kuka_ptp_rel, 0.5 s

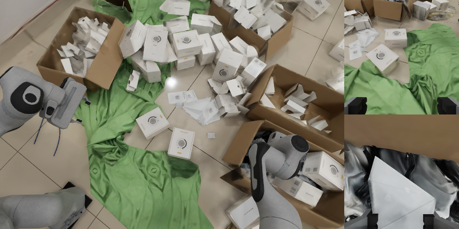R joints 8 54 -4 -66 4 119 -49, 763 -325 128, -1 0 -100, 99 12 -1, 43. L joints 35 -20 -6 -141 -39 109 163, 403 484 340, 17 -55 -82, -95 -30 1, 78. Camera 386 12 1092, 28 18 -94, 56 -83 1

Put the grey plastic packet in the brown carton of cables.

R: PTP_REL {A1 -0.15, A2 2.01, A3 0.01, A4 0.85, A5 0.14, A6 1.15, A7 -0.15}
R: GRIP(40.6)
L: GRIP(77.7)
